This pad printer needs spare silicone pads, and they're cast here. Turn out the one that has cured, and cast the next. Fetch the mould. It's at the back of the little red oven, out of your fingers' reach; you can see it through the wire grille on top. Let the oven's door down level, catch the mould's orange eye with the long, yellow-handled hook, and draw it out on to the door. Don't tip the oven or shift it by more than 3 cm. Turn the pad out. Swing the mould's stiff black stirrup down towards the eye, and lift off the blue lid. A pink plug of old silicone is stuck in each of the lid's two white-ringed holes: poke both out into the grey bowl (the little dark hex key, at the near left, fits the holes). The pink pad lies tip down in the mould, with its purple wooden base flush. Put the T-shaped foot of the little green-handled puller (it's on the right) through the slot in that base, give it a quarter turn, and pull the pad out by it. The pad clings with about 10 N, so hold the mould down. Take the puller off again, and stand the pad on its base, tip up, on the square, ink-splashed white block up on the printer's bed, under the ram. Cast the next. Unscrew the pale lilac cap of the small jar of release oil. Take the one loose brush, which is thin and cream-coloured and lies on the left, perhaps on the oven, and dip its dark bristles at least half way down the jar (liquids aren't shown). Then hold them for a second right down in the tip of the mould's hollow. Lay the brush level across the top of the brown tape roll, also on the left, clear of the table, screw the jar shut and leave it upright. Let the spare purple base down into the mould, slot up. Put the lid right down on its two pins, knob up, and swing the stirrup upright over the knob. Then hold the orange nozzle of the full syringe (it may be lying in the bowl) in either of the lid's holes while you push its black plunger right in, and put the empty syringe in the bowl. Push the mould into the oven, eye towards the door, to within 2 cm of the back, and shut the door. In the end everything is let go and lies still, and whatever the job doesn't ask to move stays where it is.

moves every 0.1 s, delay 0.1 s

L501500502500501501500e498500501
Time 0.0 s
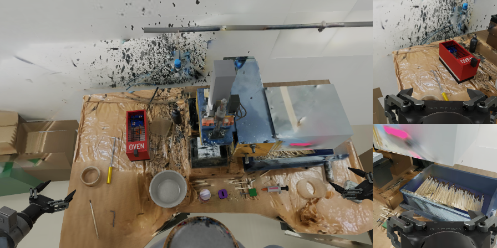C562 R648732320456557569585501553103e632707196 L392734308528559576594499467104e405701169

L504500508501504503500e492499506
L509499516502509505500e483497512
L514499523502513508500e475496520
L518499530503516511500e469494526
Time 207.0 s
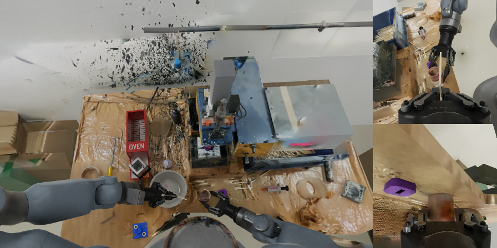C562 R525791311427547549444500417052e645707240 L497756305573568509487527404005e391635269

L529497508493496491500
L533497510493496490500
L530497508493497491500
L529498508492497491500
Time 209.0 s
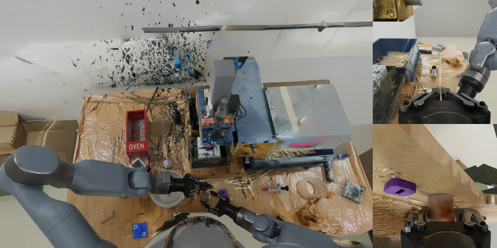C562 R525791311427547549444500417052e645707240 L531752312591542504505499400005e402654297

hold
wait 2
L500515500
L500528500499500500500
L498531499
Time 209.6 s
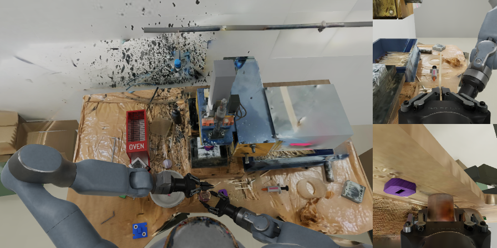C562 R525791311427547549444500417052e645707240 L531757312591542504505498400005e403657299

L498518501
L498515500
L498515500
L498516499e497516502
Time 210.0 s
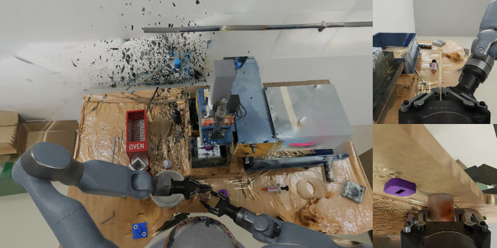C562 R525791311427547549444500417052e645707240 L531764312591542504505498400005e405662302

L498513500e496515500
L498510501
L499507501
L499506501
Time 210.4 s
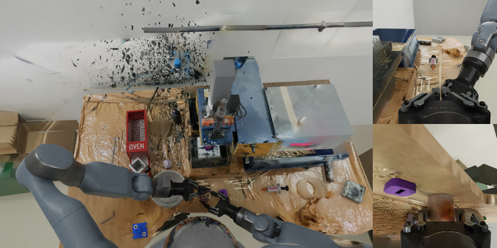C562 R525791311427547549444500417052e645707240 L530769312591542504505498400005e404667303

L500505500
L500506499
L500506499e496509498
L499506499e495510497
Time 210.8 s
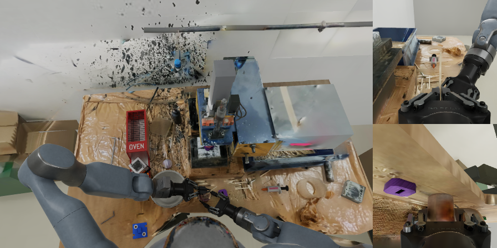C562 R525791311427547549444500417052e645707240 L530771312591542504505498400005e404668303

L499502501
hold
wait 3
L502479500
L505457501
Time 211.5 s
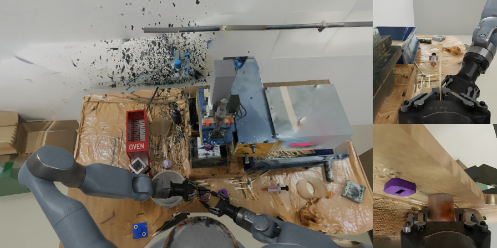C562 R525791311427547549444500417052e645707240 L530770312590543504506497400005e402667301

L507443500
L505444498
L503467497
L503489497
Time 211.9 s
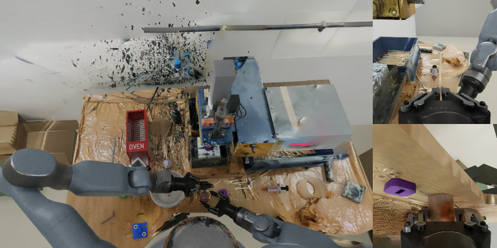C562 R525791311427547549444500417052e645707240 L532750313591542504505498400005e399657295

L500500498
hold
hold
L486500504501497500500
L471499508502494501500
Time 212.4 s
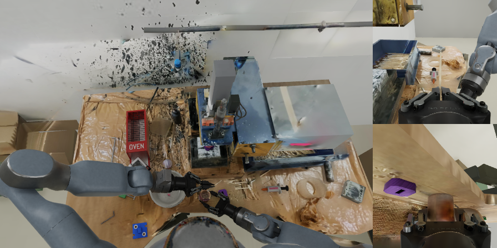C562 R525791311427547549444500417052e645707240 L530750313591542505507499400005e396656292

L468499509503493501500
L469498508503494500500
L467498508502494500500
L469498509502494500500
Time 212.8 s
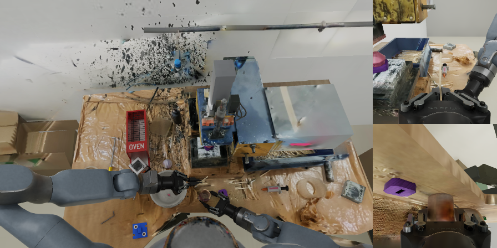C562 R525791311427547549444500417052e645707240 L516750318589542516516502401005e387656280

L469498509500495499500
L467498509499496499500
L467498512499496499500
L468497513499498499500
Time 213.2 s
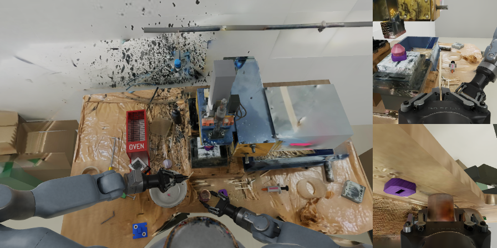C562 R525791311427547549444500417052e645707240 L503749321589541520522501402005e380657268

L466498514498498499500
L467498516498498499500
L467499516
L466498517500499499500
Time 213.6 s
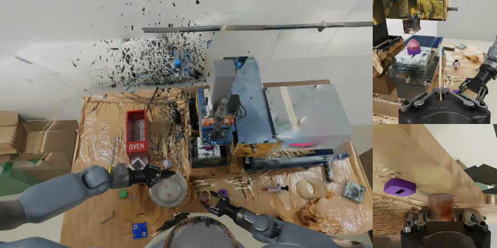C562 R525791311427547549444500417052e645707240 L490748326589540520522497403005e377658260

L467498517
L467500518
L466500518500499501500e500498498
L467501518
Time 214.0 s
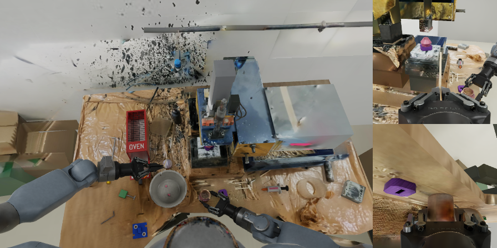C562 R525791311427547549444500417052e645707240 L478747332590540520523496403005e376659256

L467501517500498502500
L467502516500497502500
L469502515500497501500
L480502510
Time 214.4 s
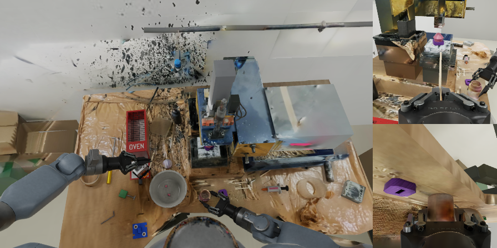C562 R525791311427547549444500417052e645707240 L465748339588541522526496403005e375659255

L484502508500498501500
L485502506500498500500
L484501507500497500500
L487502506
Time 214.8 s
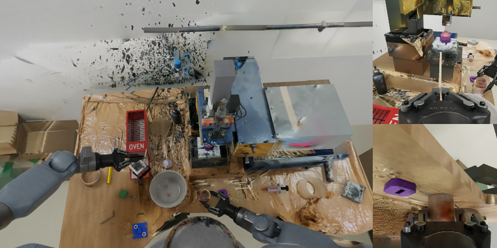C562 R525791311427547549444500417052e645707240 L459749342588542524528497404005e375660254

L490501504
L492501504
L494501503500499501500
L495501502
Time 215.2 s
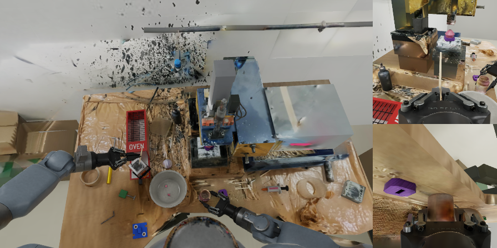C562 R525791311427547549444500417052e645707240 L456749343587542525530496405005e375660254

L495500502
L494500502500499500500
L494500503
L496501502
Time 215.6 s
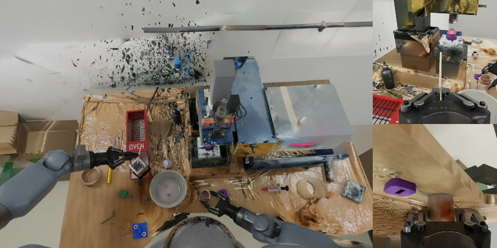C562 R525791311427547549444500417052e645707240 L454749344587542526530496405005e375660254

L498501501
hold
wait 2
L501502500
L501504500
